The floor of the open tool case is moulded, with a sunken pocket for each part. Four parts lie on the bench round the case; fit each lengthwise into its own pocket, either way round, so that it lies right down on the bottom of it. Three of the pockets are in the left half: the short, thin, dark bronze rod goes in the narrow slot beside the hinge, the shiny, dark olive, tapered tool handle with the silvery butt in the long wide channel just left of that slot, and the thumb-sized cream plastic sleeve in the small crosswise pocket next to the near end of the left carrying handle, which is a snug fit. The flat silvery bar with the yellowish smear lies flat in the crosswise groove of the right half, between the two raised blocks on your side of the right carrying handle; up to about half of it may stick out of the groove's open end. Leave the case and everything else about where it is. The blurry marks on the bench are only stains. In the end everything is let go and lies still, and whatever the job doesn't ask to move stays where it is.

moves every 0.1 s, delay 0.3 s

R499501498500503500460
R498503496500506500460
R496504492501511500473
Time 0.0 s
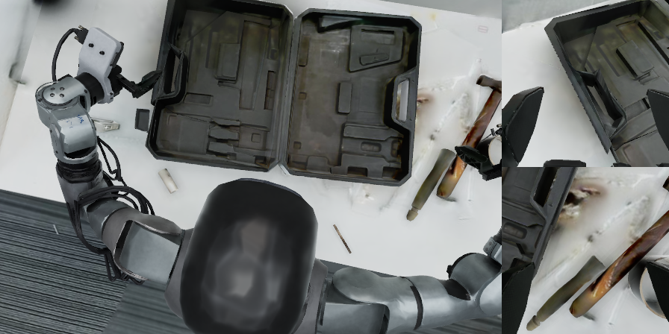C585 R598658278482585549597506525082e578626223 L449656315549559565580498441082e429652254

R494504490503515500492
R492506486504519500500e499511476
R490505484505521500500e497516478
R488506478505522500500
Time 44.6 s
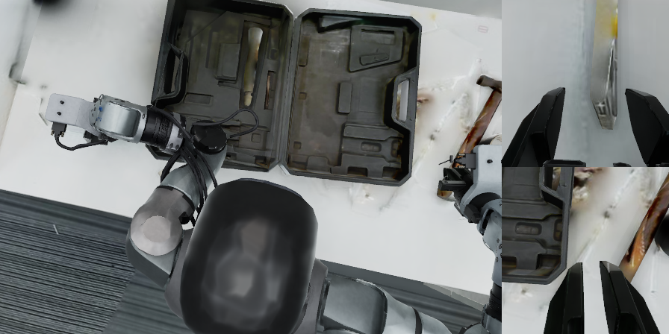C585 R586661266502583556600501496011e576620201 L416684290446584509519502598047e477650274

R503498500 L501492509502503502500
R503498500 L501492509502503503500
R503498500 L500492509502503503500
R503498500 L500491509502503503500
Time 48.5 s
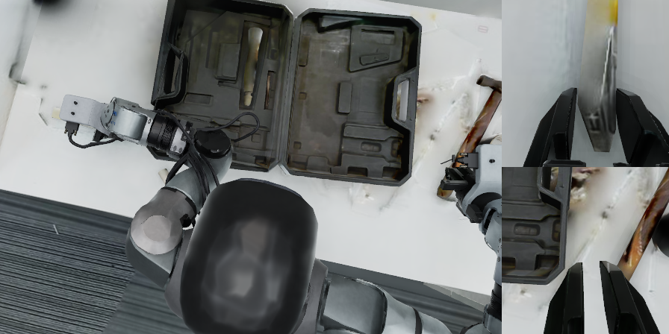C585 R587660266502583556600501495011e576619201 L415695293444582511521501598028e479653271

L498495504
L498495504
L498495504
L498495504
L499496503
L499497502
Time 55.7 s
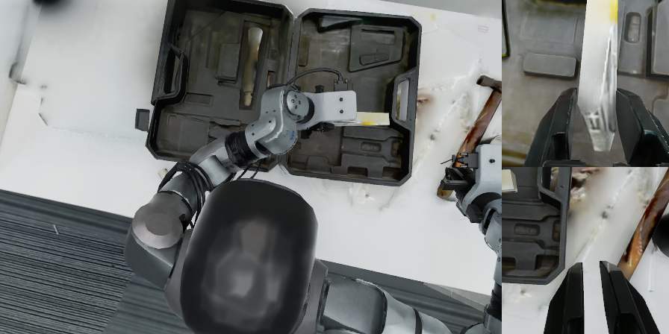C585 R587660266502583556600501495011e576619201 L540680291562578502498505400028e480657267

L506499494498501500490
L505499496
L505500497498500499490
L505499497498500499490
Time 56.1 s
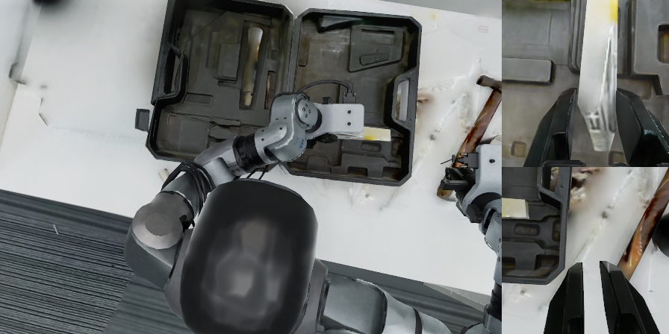C585 R587660266502583556600501495011e576619201 L541682286559581498493503400028e482657266

L504500496
L504499498498499499490
L503497500
L503496502
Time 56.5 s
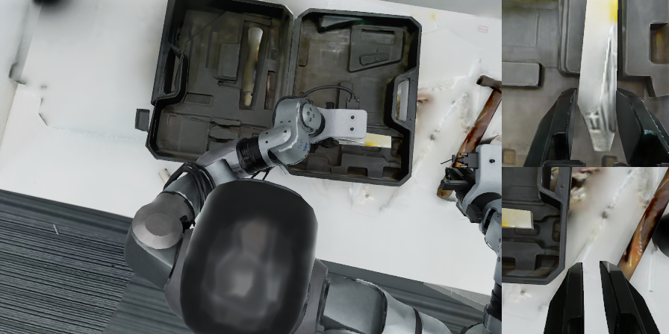C585 R587660266502583556600501495011e576619201 L542683284557582496491501400028e483657265

L502495503499498498490
L502494503499498498490
L503494503499498497490
L503494504499498497490
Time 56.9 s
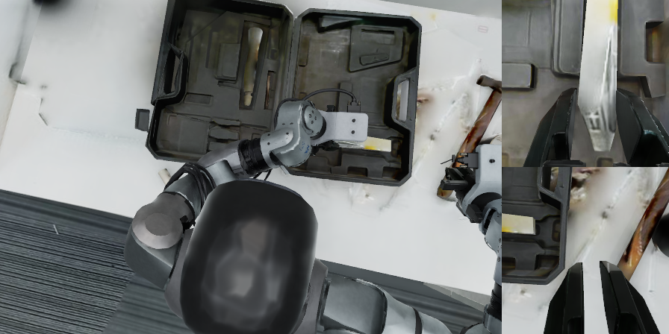C585 R587660266502583556600501495011e576619201 L542684283556582494490500401028e483657265

L503494504499498497490
L503494504499498497490
L503494504499498497490
L503494504499498497490
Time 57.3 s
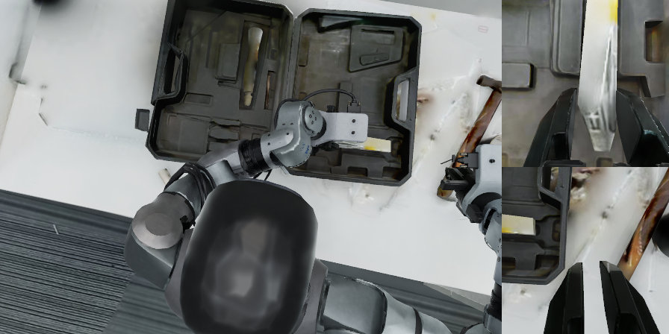C585 R587660266502583556600501495011e576619201 L542684283556583494490500401028e483657265

L502494504499497497490
L502493504499497497490
L502493504499497497490
L503493504499498497490
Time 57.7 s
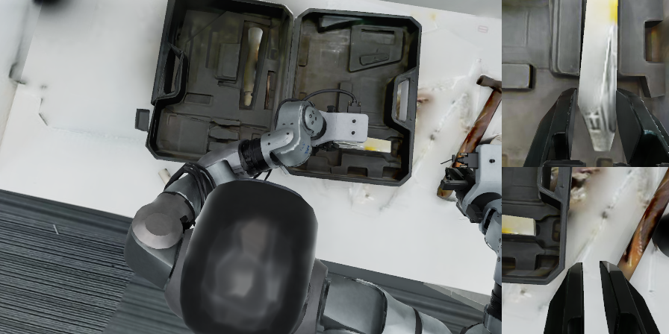C585 R587660266502583556600501495011e576619201 L542685283556583494489500401028e483657265

L503493504499498497490
L503493504499498497490
L503493505500498497490
L503493505500498497490
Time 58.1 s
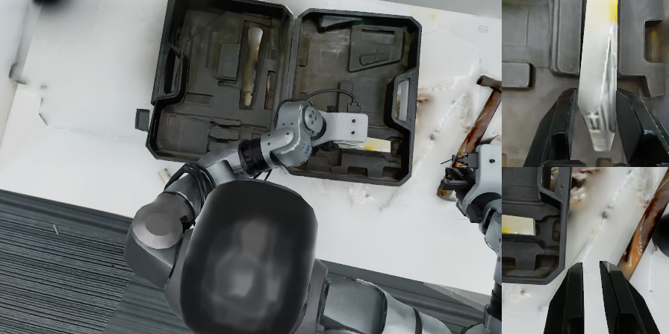C585 R587660266502583556600501495011e576619201 L542685283556583494490500401028e483657265

L503493505500498497490
L502494505499497497490
L502494505499497497490
L502494504499498498490
L502495503
L502496503
L502496502
L502496502
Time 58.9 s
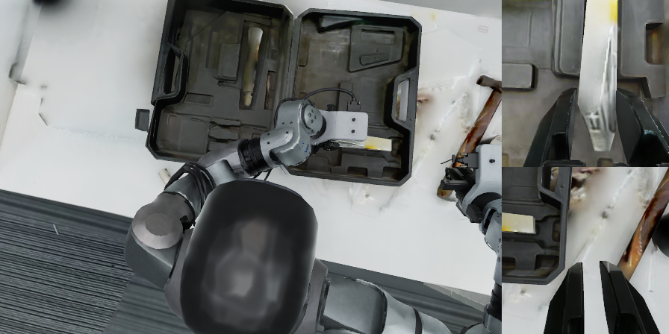C585 R587660266502583556600501495011e576619201 L542684283557582494490500400028e483657265

L502496502
L502496502
L502498501
L501501500500498497490
L501501499499499497490
L502501500500499497490
L503502501
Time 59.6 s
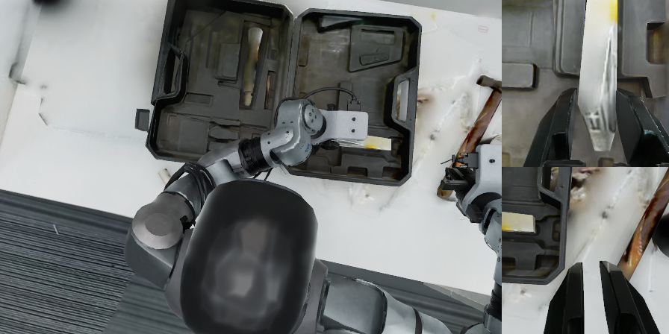C585 R587660266502583556600501495011e576619201 L542684283556582494491500400028e483657265

L502504501
L502504501
L502505501
L502505501
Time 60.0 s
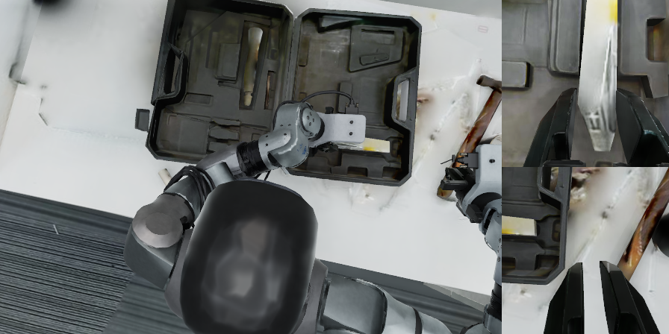C585 R587660266502583556600501495011e576619201 L542686282557582494490500400028e482659264

L502505501499498498490
L502505502499498498490
L502503502499498498490
L502503502
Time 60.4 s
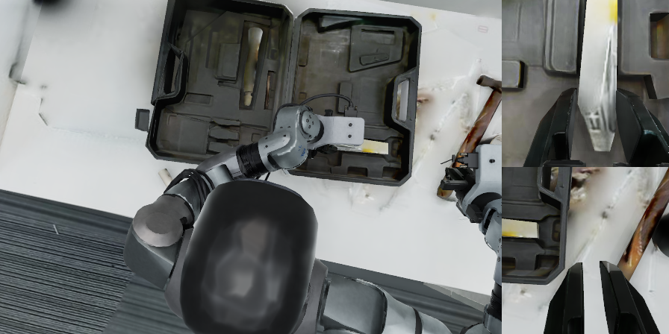C585 R587660266502583556600501495011e576619201 L542689282557582495490500400028e482660262

L502504501
L502504501
L502502501
L502501501
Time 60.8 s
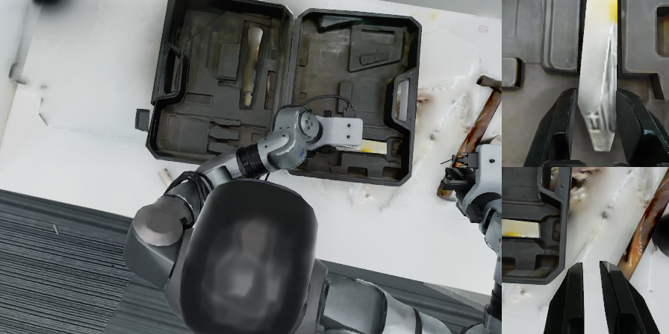C585 R587660266502583556600501495011e576619201 L542692282557582495491501400028e482661262

L501501501
L501502501
L501502501
L500502501
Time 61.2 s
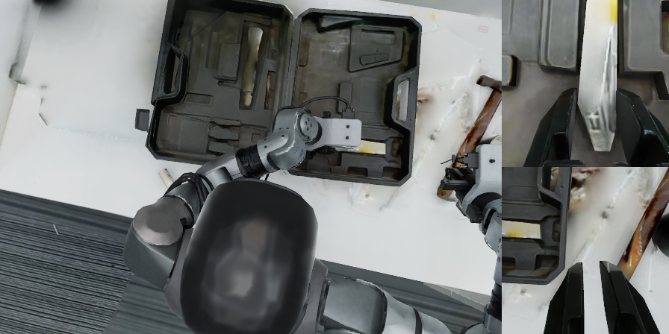C585 R587660266502583556600501495011e576619201 L542693282557582495491501400028e482661261

L500500500500500500490
hold
hold
hold
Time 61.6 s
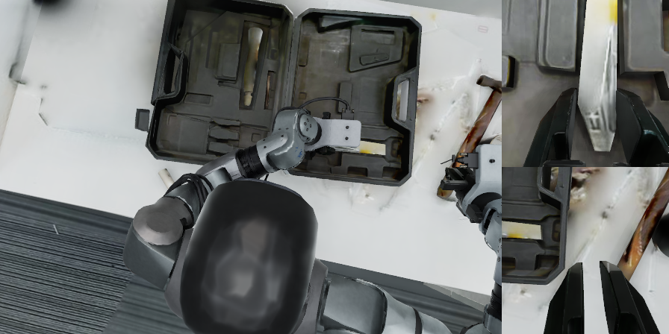C585 R587660266502583556600501495011e576619201 L543693282558581495490501401028e481661261

hold
L500500501499499499515
L500500501499499499515
L500500501499499499513
hold
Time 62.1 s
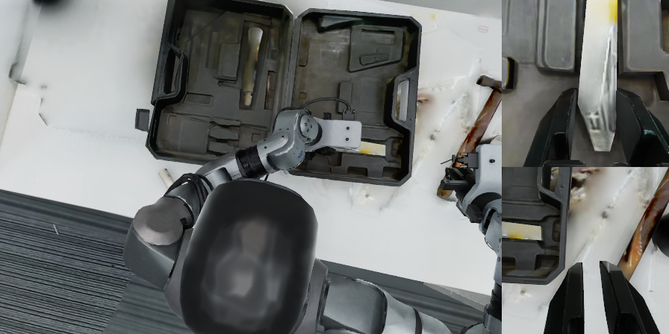C585 R587660266502583556600501495011e576619201 L543693282558582495489502401029e481661261

hold
hold
hold
L500492500
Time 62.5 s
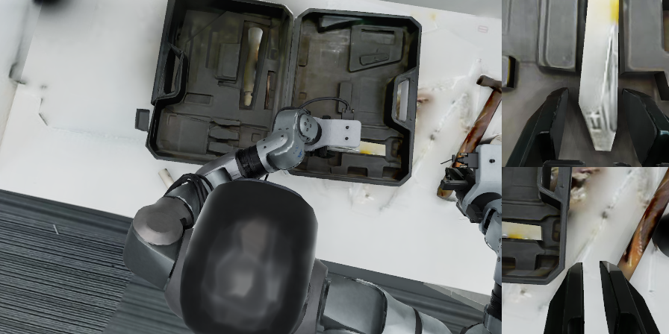C585 R587660266502583556600501495011e576619201 L543693282558581495490501401042e481661261

L500483499
L489470499501506500500
L479462499503512500500
L463460499505518499495
L457459493505522497495
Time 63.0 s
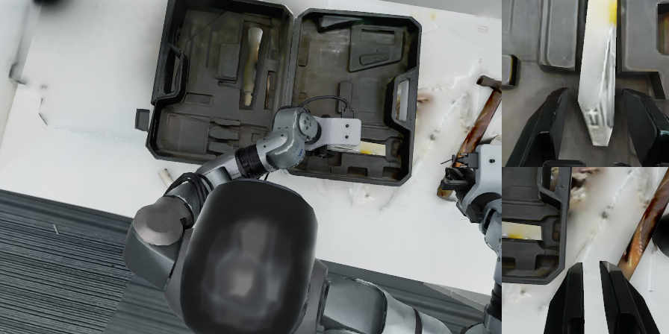C585 R587660266502583556600501495011e576619201 L542689282558581493489499401042e479660263

L456467492506520495500
L463472491507516493500e454491509
L465477494507513492500e454492503
L477483495505509493500
